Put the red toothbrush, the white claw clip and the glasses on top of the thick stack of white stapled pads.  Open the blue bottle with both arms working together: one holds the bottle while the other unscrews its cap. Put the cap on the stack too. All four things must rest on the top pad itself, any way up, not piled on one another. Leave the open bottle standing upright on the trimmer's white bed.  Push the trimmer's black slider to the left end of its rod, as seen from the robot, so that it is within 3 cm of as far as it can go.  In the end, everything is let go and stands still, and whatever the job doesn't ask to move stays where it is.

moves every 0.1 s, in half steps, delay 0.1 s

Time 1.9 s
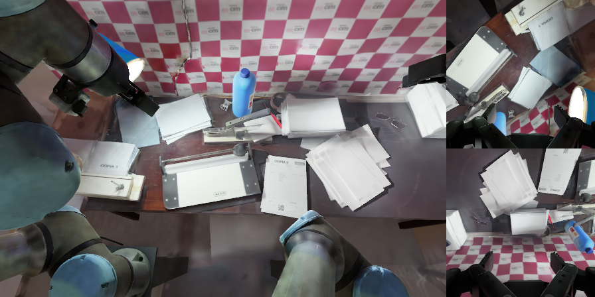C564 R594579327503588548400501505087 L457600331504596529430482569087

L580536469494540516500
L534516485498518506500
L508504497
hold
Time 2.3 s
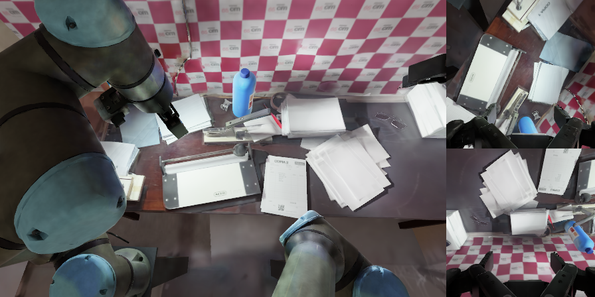C564 R594579327503588548400501505087 L466605327502596527445479581087

hold
hold
L513510506499502502500
L548538521499508504500
L595582537496518507500
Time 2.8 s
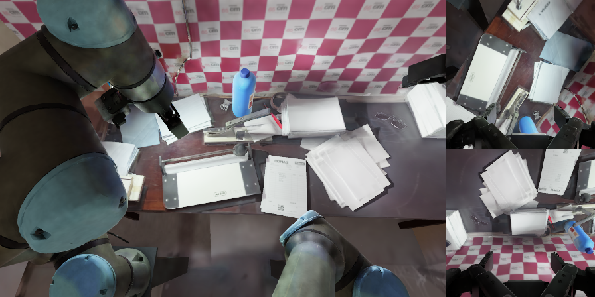C564 R594579327503588548400501505087 L469607329502597526446479581087

L632628545495528512500
L649666544494534513500
L650692534493536515500
L633700520494534513500
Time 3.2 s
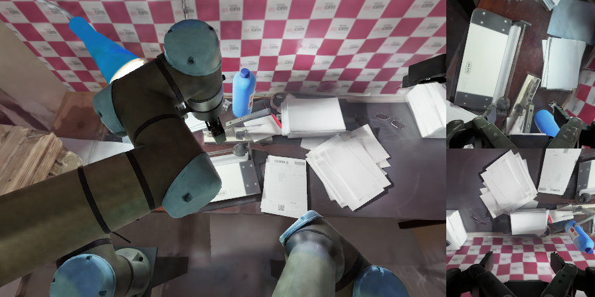C564 R594579327503588548400501505087 L495634337499597523464478591087

L608692506494532513500
L576660497494526510500
L544606495496518507500
L518548494497508503500
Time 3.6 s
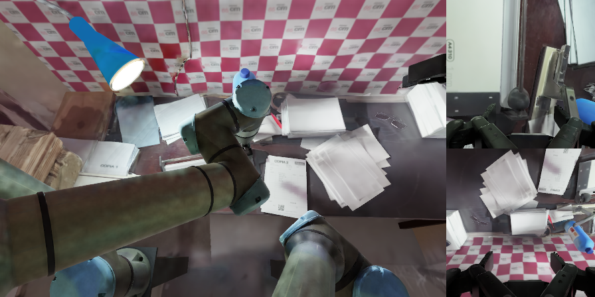C564 R594579327503588548400501505087 L511664337496598519482480596087

L503512497
hold
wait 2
L500510503500500500492
L499520504500500500492
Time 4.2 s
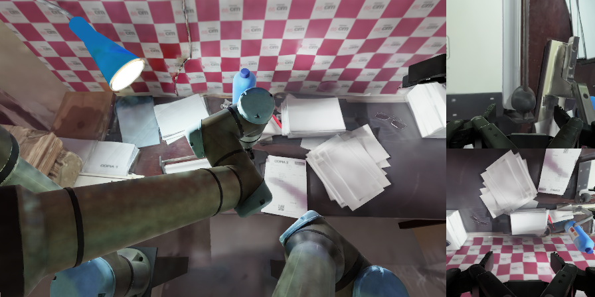C564 R594579327503588548400501505087 L511666337496598519483480597087

L499528504500500500484
L496528505500500500492
L498528506500500500487
L498530506500500500494
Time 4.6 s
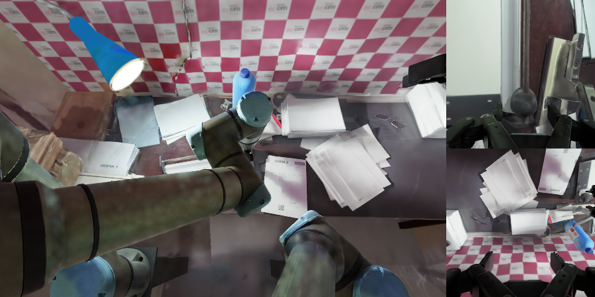C564 R594579327503588548400501505087 L511670338497598520483480597071

L499530504500500500493
L497528503
L497518503500500500460
L499508502500500500460
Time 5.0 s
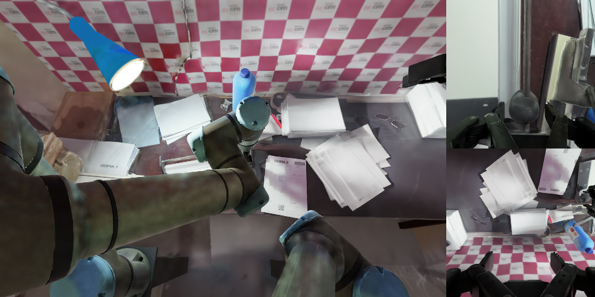C564 R594579327503588548400501505087 L511675339497598520483480597063

L500502500500500500460
L500500500500500500460
L498500499500500500460
L498500499500500500460
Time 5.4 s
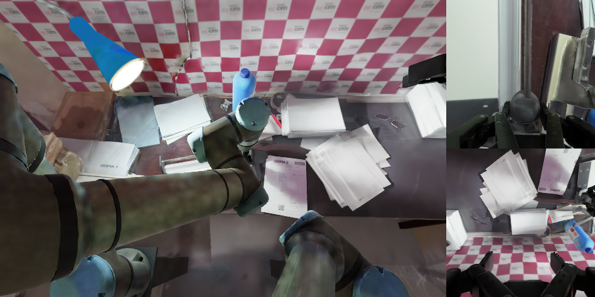C564 R594579327503588548400501505087 L511675339497598520483480597047

L487500497
L477500496
L477500496
L477500496
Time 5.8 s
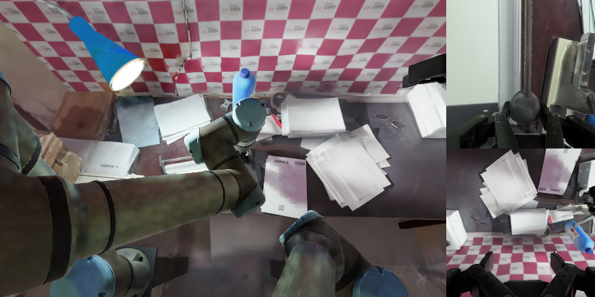C564 R594579327503588548400501505087 L508675338497598520483480597047

L474500496
L468500494
L468500494
L467500493
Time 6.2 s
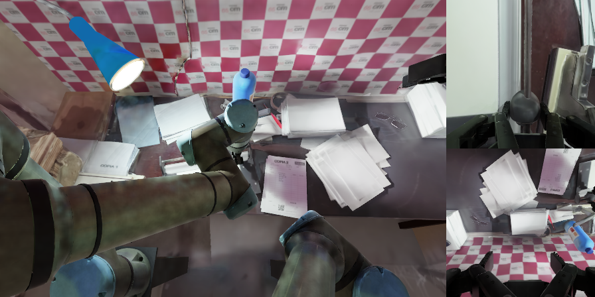C564 R594579327503588548400501505087 L503675337497598520483480597047

L466500494
L468500494
L468500494
L468500494
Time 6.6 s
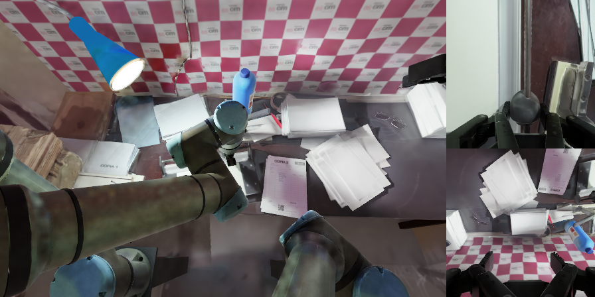C564 R594579327503588548400501505087 L498675336497598520483480597047

L467500493
L468500494
L468500494
L468500494
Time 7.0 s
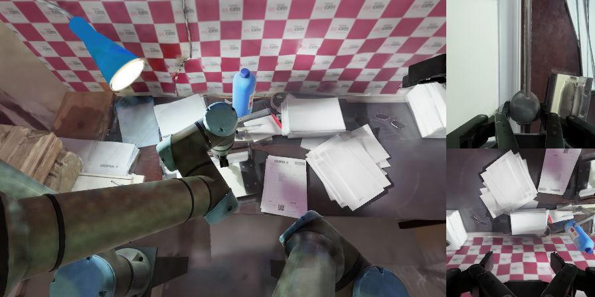C564 R594579327503588548400501505087 L492675335497598520483480597047

L468500494
L468500494
L468500494
L468500494
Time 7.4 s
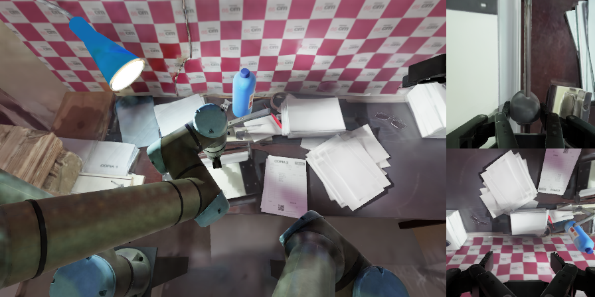C564 R594579327503588548400501505087 L486675334497598520483480597047

L468500494
L468500494
L467500493
L467500493
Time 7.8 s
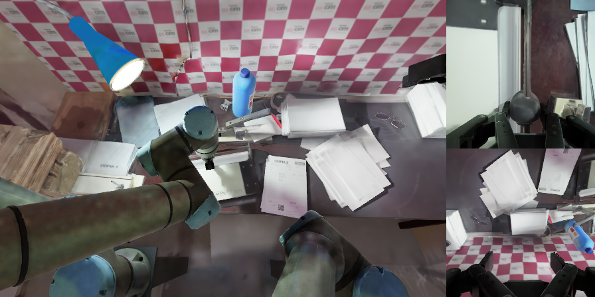C564 R594579327503588548400501505087 L480675333497598520483480597047

L468500494
L468500494
L468498494
L468498494
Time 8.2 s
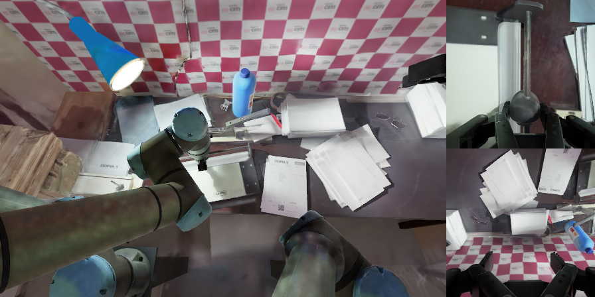C564 R594579327503588548400501505087 L475675332497598520483480597047

L468498494
L470500495
L471500494
L471498494
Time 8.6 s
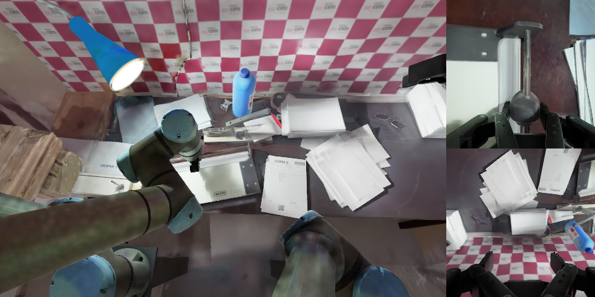C564 R594579327503588548400501505087 L469675331497598520483480597047

L468498494
L468498494
L470500495
L470500495
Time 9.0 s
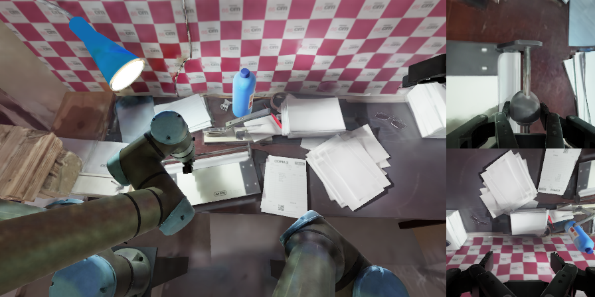C564 R594579327503588548400501505087 L463675330496598520483480597047

L470498495
L468498494
L468498494
L468500494
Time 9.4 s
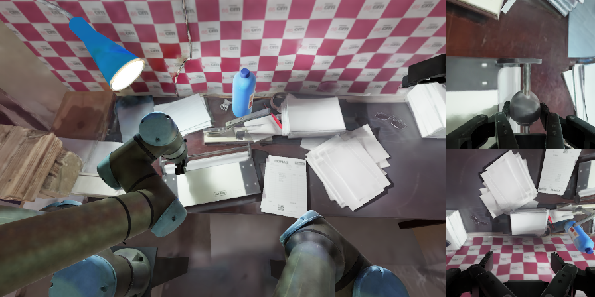C564 R594579327503588548400501505087 L457675329496598520483480597047

L470498495
L471498494
L473498495
L483500496
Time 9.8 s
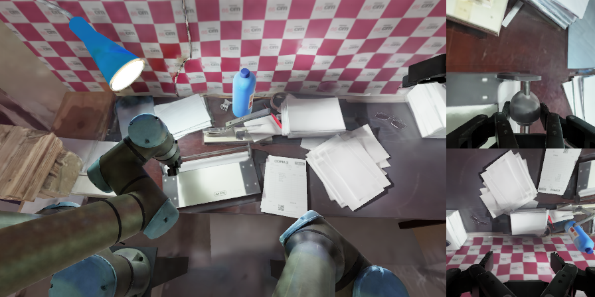C564 R594579327503588548400501505087 L452675328496598520483480597047

L493498499500500500519
L500498500500500500519
L500498500500500500519
L502498501500500500513
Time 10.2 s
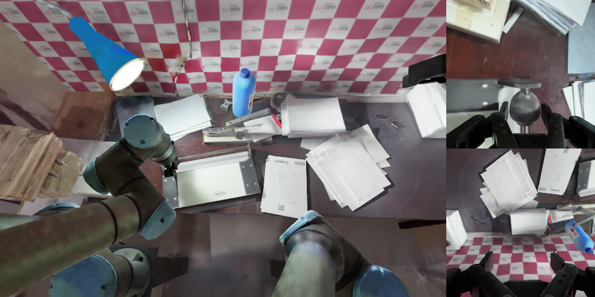C564 R594579327503588548400501505087 L451675328496598519483480597065

L503488497500500500507
L503476497500500500506
L502468494500500500511
L501468496500500500506
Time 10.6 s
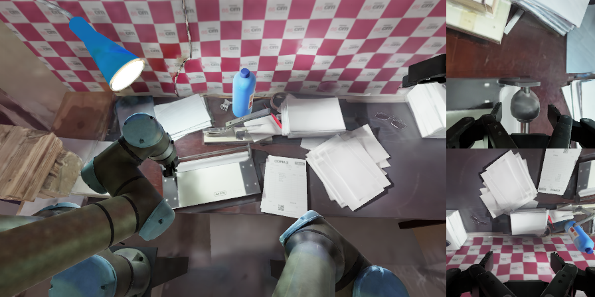C564 R594579327503588548400501505087 L451672327496598519483480597072

L502470494500500500510
L502470494500500500505
L502470494500500500510
L502468494500500500506
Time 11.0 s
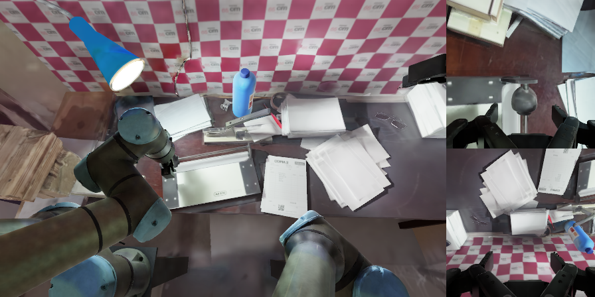C564 R594579327503588548400501505087 L451666326496598519483481597082

L501480498501500498505
L501492498
hold
hold
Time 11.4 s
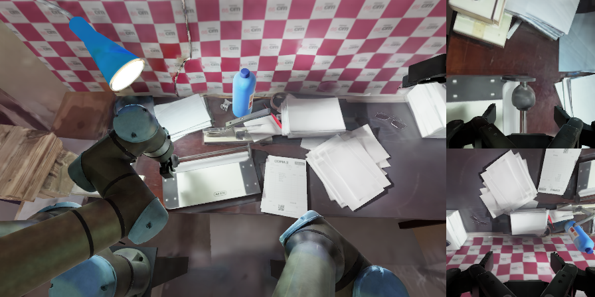C564 R594579327503588548400501505087 L451664326497598520483480597087

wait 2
L500502497500502503500
L505506488498506509500
L511514475496512517500
L517520462493520526500
L519524453496528536500
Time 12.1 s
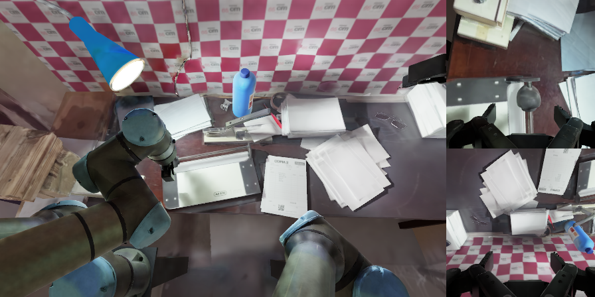C564 R594579327503588548400501505087 L453666322489598518491481598087

L519520448497534543500
L517514446502540547500
L515506449505546552500
L517496456513554556500
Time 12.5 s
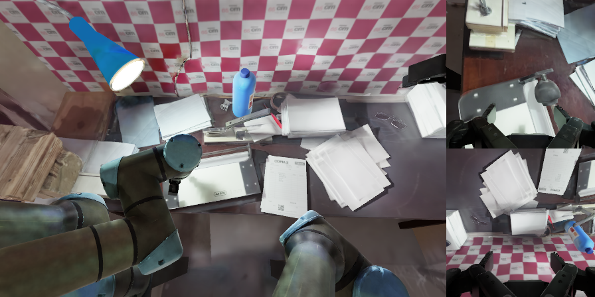C564 R594579327503588548400501505087 L456669312466591524521483596087

L520484464518560558500
L529468472524564555500
L540458479528566553500
L553448482532568549500
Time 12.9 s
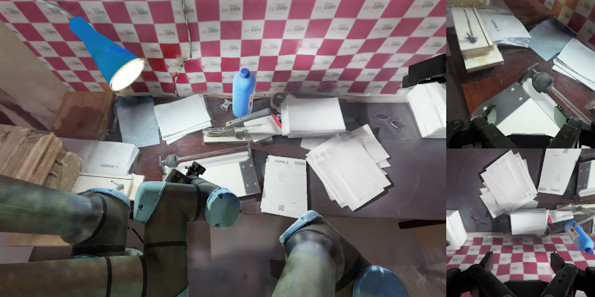C564 R594579327503588548400501505087 L460664306451570552562485577087

L565442482534570543500
L575438480534568537500
L580438474534566532500
L581442470532560527500
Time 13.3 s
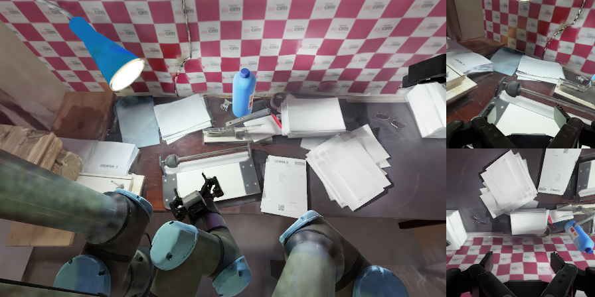C564 R594579327503588548400501505087 L473653303467544583591492541087

L577448466529554522500
L566458470523544517500
L553468472516534512500
L533480481510520506500
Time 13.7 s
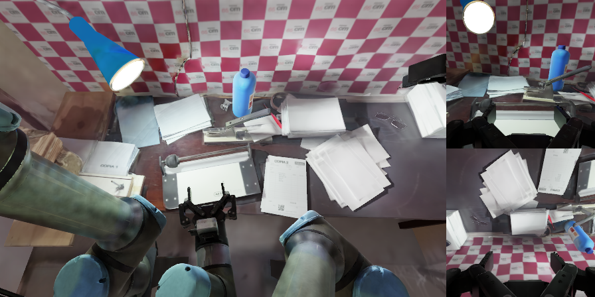C564 R594579327503588548400501505087 L486645297490528595599499511087

L513490490506508502500
L503498497
hold
hold
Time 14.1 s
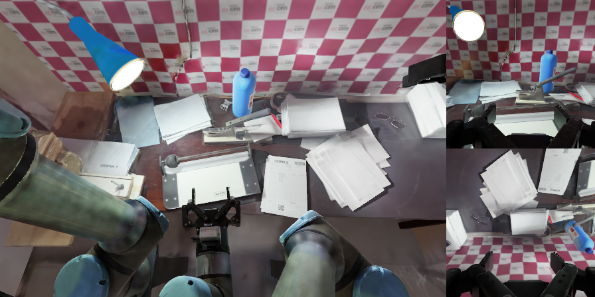C564 R594579327503588548400501505087 L487644296493525596600500507087

hold
R498500506
R493500520496498505500
R485502545491496508500
R473508572485496511500
R456518597480494511500
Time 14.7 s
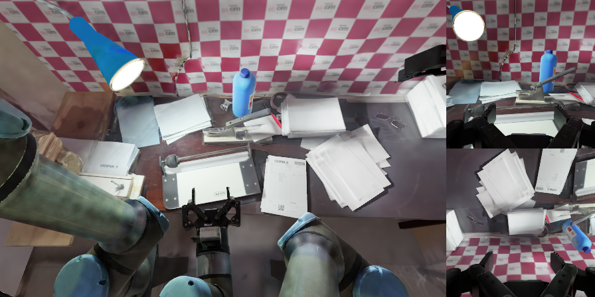C564 R591580334498590543400497503087 L487644296493525596600500507087

R437530620477494512500
R411546637474492509500
R382564646475492505500
R351582649473492501500
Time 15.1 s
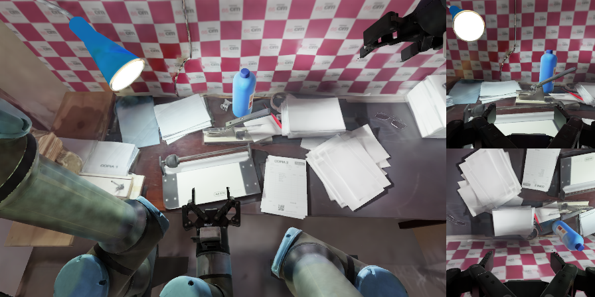C564 R576587358491595528400491499087 L487644296493525596600500507087

R325598639474492496500
R302612622474492493500
R295618597479492490500
R301616571484494488500
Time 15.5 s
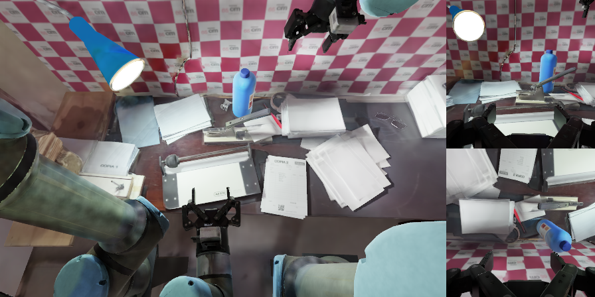C564 R542606381494599513400494496087 L487644296493525596600500507087

R324604549488494490500
R362584529491496492500
R412554514494496495500
R461524506
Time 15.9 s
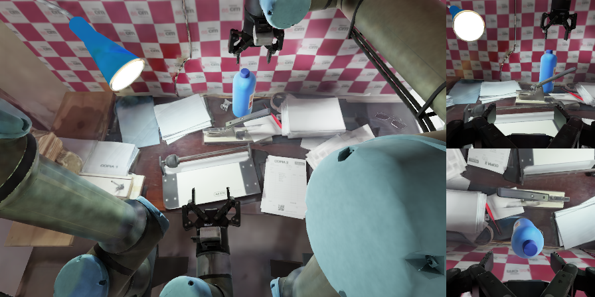C564 R515622387499600506400499493087 L487644296493525596600500507087

R490506502
hold
hold
hold
R499514502500500500480
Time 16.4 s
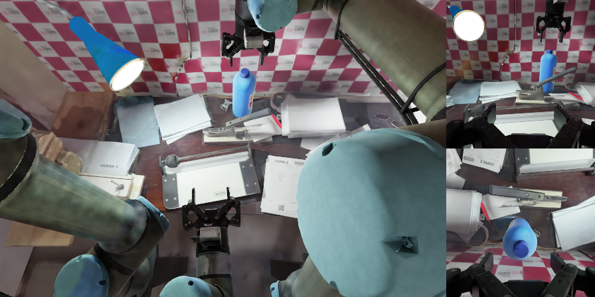C564 R514623387499600506400500492087 L487644296493525596600500507087

R500524503500500500480
R500532503500500500468
R500530503500500500485
R500524500500500500488
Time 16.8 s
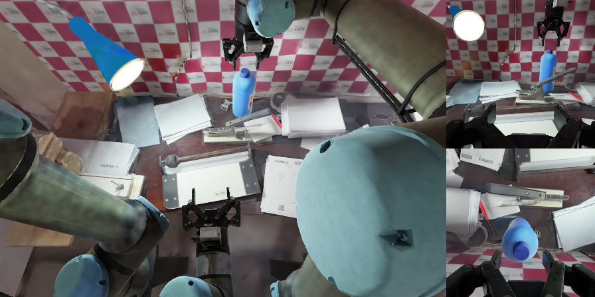C564 R514627388499600506400500492054 L487644296493525596600500507087

R500520500
R500520500
R500520503
R500514500500500500460
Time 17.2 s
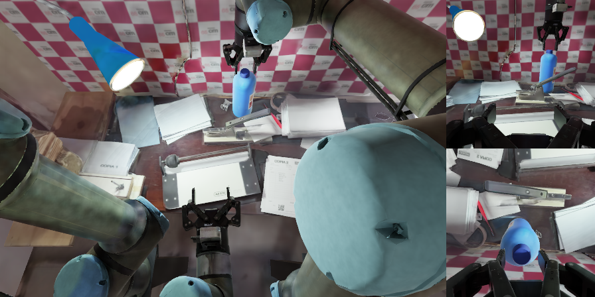C564 R514631388499600506400500492054 L487644296493525596600500507087

R500506500500500500460
R500502500500500500460
R500500500500500500464
R500500500500500500468
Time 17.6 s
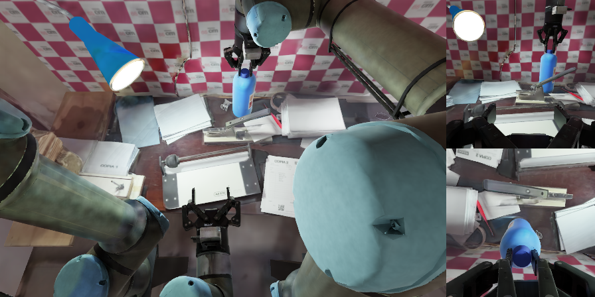C564 R514631388499600506400500492032 L487644296493525596600500507087

R500500500500500500468
R500500500500500500468
hold
R500490500
R501480498
R500470500
R500466500
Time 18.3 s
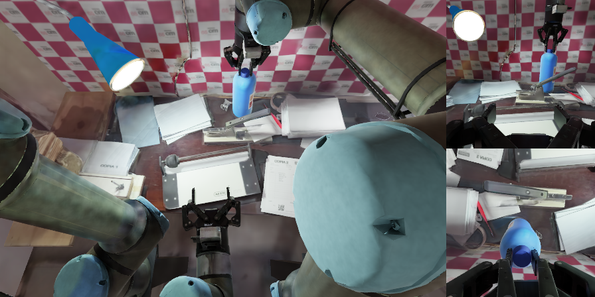C564 R514630387499600505400500492032 L487644296493525596600500507087

R500466500
R501466498
R500476500
R500486500
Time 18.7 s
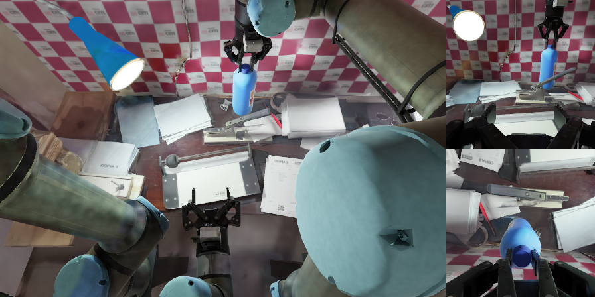C564 R514625387499600506400500492032 L487644296493525596600500507087

R500494500
R500494500
R499496502
R499496502
R499496502
R500496500
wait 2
